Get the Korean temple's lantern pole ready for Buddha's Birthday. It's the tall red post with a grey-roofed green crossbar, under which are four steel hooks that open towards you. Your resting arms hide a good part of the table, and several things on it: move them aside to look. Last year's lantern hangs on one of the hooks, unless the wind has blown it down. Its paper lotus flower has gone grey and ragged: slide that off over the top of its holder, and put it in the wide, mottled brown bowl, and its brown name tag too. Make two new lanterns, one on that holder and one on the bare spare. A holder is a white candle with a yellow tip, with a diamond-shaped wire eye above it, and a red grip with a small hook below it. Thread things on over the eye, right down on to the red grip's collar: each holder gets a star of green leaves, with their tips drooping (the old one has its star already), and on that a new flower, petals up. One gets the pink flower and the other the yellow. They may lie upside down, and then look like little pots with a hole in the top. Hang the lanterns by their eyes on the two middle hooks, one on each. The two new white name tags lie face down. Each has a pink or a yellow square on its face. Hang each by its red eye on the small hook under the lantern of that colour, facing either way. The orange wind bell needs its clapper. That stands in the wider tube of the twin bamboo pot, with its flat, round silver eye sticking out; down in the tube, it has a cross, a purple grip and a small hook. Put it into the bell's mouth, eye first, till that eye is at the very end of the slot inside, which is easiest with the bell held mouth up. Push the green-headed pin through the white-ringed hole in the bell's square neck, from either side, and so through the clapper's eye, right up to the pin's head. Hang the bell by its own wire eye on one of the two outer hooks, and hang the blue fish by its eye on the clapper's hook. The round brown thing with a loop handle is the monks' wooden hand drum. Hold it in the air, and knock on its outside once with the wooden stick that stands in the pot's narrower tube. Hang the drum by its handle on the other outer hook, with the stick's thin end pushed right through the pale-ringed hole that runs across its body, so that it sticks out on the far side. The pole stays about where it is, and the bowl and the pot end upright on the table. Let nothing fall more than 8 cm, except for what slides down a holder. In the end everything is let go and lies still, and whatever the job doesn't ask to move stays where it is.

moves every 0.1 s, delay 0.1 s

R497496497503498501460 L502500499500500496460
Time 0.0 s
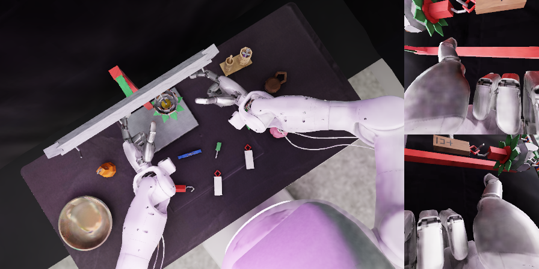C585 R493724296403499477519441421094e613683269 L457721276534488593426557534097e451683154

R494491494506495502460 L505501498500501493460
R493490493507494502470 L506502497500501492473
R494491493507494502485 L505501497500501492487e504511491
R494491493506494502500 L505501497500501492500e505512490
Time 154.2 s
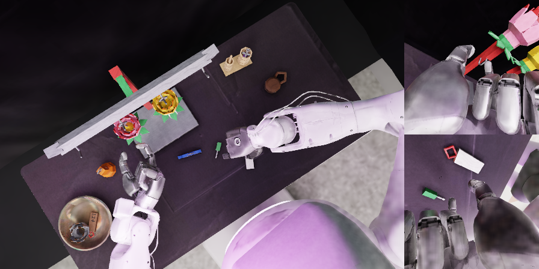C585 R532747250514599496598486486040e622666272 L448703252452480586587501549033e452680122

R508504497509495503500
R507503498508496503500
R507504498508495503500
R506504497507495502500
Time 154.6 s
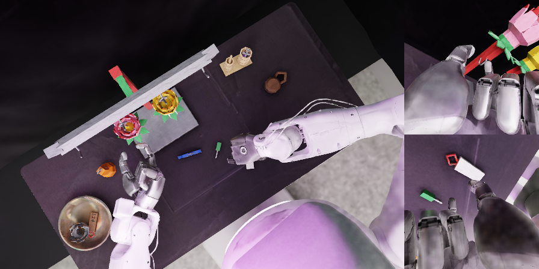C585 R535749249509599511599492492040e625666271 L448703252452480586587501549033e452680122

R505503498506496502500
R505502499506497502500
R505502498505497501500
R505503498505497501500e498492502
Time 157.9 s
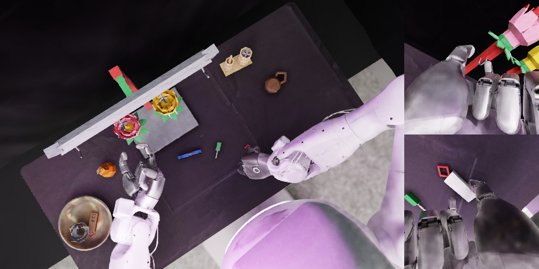C585 R542758245497593537600500509040e610653276 L448703252452480586587501549034e452680122

R500504500
R500503500
R500502500
R500503500e491498501
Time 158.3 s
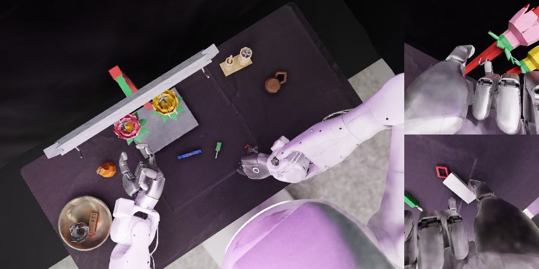C585 R542759245497593537600500509040e608653276 L448703252452480586587501549034e452680122

R500504500e489498501
R499503500
R500503500
R500504500
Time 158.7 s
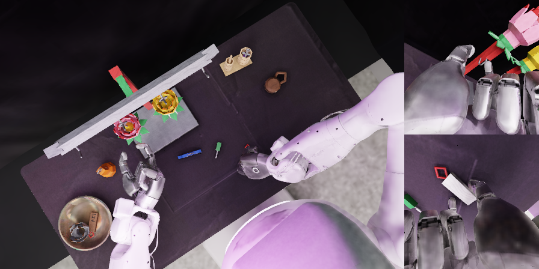C585 R542761245497593537600500509040e606653276 L448703252452480586587501549034e452680122

R500503499
R500502499501500500492
R500502500501500500492
R500501500500500500471
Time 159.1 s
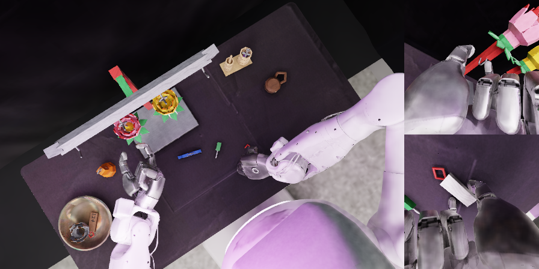C585 R542762245497592538600500508034e605654276 L448703252452480586587501549034e452680122

R499500501500500500475
R499500501500500500488
R500501500500500500488
R500501500500500500488
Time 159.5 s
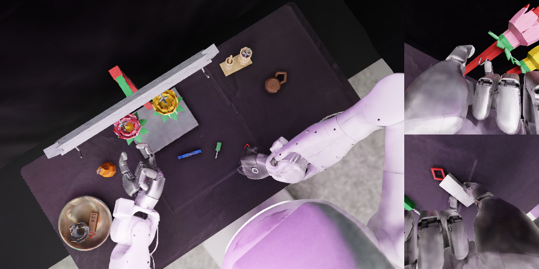C585 R542762245497592538600500508022e605654276 L448703252452480586587501549034e452679122

R500500500
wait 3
R500497500 L496497496
R500494500 L492494493
R500493500 L491494492
R500493500 L492494491499499500500
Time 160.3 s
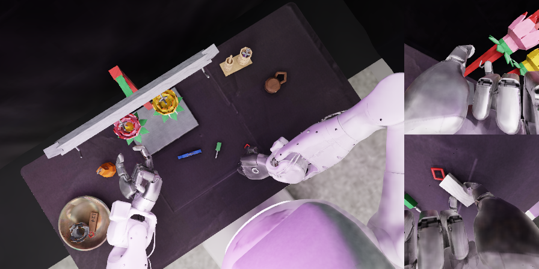C585 R541760245497592538600500508022e606653276 L445701250452480586587501549034e451677120

R500493501 L492494491
R501493501 L491494492
R501493500499501500490 L491494492
R500494500 L492494492
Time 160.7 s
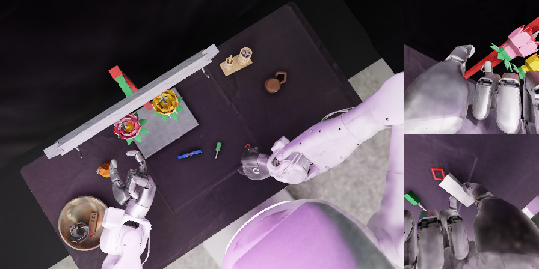C585 R542757245497593537600500508022e607650276 L441698246452480585587501550034e451673117

R499495500499501500490e497493500 L492493493
R499495501498501499490e497493500 L491493493
R498495501498501499490 L491493493
R498496501498502499490 L491492494
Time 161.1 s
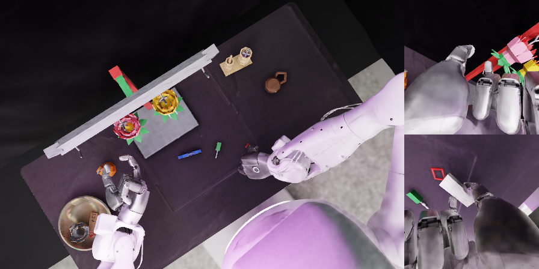C585 R541754245498594535600499506022e607648276 L438695243452481585587501550034e451669114

R498496500498502499490 L491492494
R498496500498502500490 L491492493
R498496501497502500490 L491492493501501500500
R498495501497502499490 L491492494
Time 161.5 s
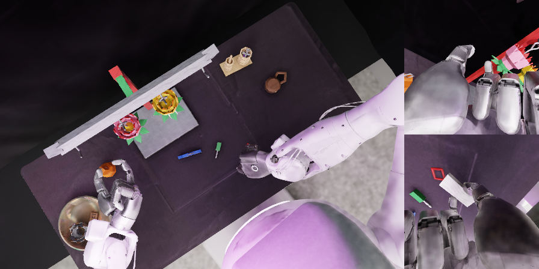C585 R540753245500595532600499503022e609647276 L434692240452480586587501549034e451665112

R495493502494505498490 L495496497
R491492503490508497490
R492493503491506498490
R492493502490507497490
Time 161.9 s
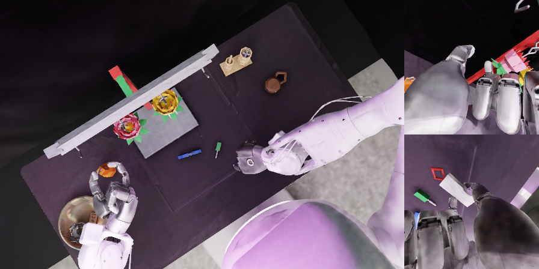C585 R537749246507598518600494493022e610646275 L433690239452480586587501549034e451664112

R490492503487509496490
R494495502493505498490
R494496502492505498490
R491494503487509497490
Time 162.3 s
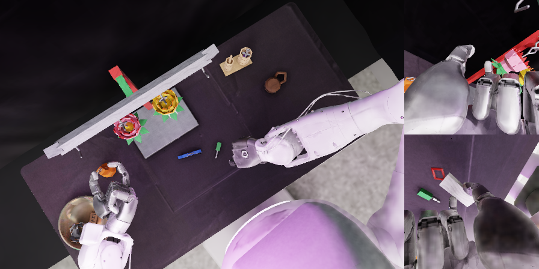C585 R534747247512599504598488486022e610646275 L433690239452480586587501549034e451664112

R490494503487510497490
R490494503486509496490
R491495502486509496490
R491495502486509496490
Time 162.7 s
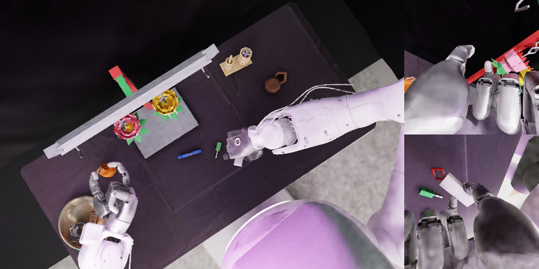C585 R530745248516597481594479474022e609648276 L433690239452480586587501549034e451664112

R491495502486509496490
R492496502486509496490
R492497502486509496490
R492497502486509497490 Le502505498
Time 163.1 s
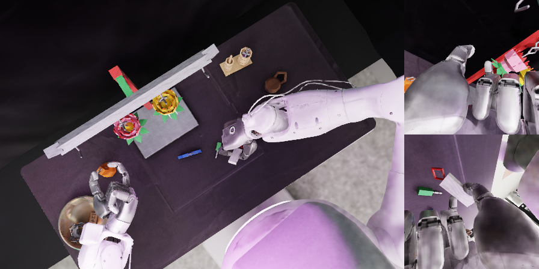C585 R526743249518589458588466467022e608650276 L433690239452480586587501549034e451664111

R493497501486509497490 Le502505498
R494497501486509496490
R494497501486509496490
R494497501486509497490
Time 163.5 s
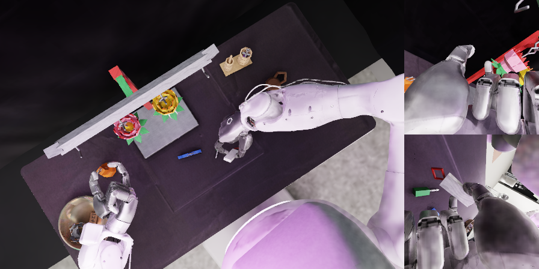C585 R523741249515576437581454464022e606654276 L433690239452480586587501549034e451665111

R494497501486509497490
R494497501486509497490
R495498500486509497490
R496498500485509497490
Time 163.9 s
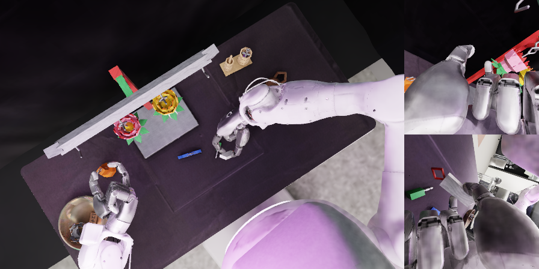C585 R520740250508560421573442464022e605658276 L433690239452480586587501549034e451665111

R496497500485509497490
R496498500486509497490
R496498500486509497490
R496497500486509497490
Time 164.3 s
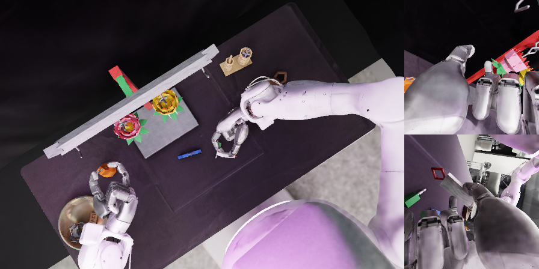C585 R519739250498541409565431468022e605662276 L433690239452480586587501549034e451665111

R497498500486509497490
R497498501486509497490
R497498501486509497490
R497498500485509497490
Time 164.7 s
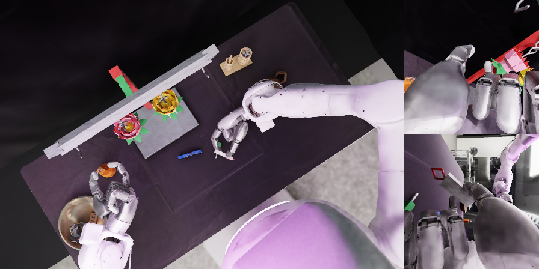C585 R517737250486520403558422476022e606666275 L433690239452480586587501549034e451665111

R497498500485509497490
R498498500486509497490
R498497500486509497490 Le502505498
R497497501486509497490 Le502506498
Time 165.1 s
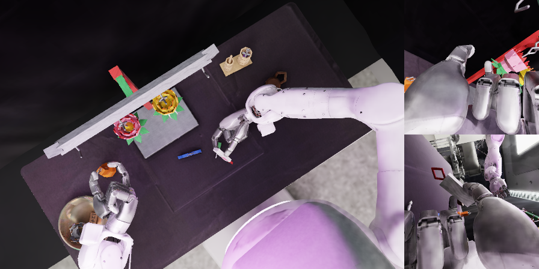C585 R516736250473499404551415486022e607670274 L432690239452480586587501549034e451666111

R497497501486509497490
R497497500485509497490
R497497500485509497490
R497497501486509497490
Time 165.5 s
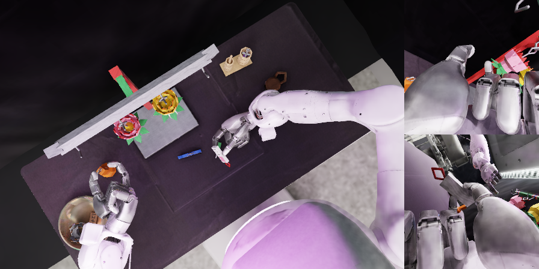C585 R514734250459480411546411499022e609673273 L433690239452480586587501549034e452667111

R496497501486509498490
R496497501486509498490
R495497501485509497490
R494496501485509497490
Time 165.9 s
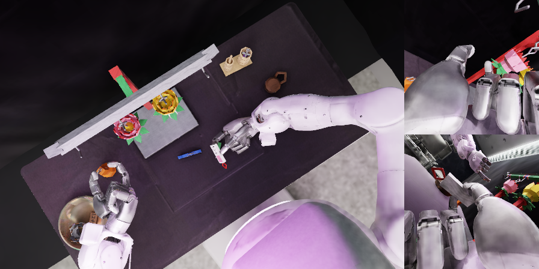C585 R512733251446463424543411513022e610675272 L433690239452480586587501549034e452667111

R494496501486508498490
R494497502486508498490
R492496503485508497490
R491496503485508497490
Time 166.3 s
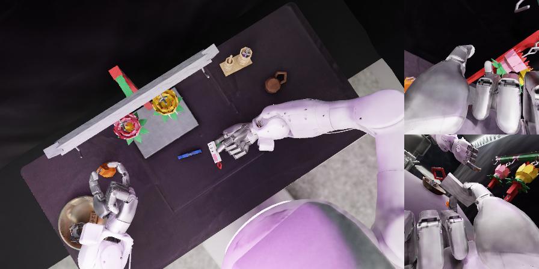C585 R509731252436450442542414528022e611677271 L433690239452480586587501549034e452667111

R491496503485508498490
R490496503485508498490
R488496503486508498490
R488496504487508498490
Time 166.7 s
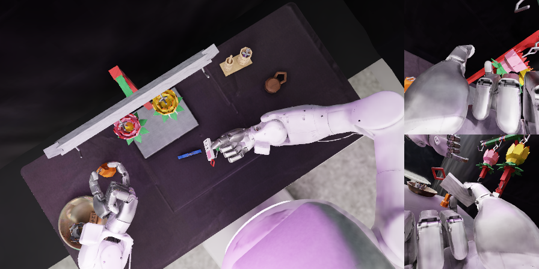C585 R504729253428441463544420541022e611679271 L433690239452480586587501549034e452667111

R492498503491505499490
R492498502492504499490 Le502505498
R489496504489505498490 Le502506498
R490497503490505499490
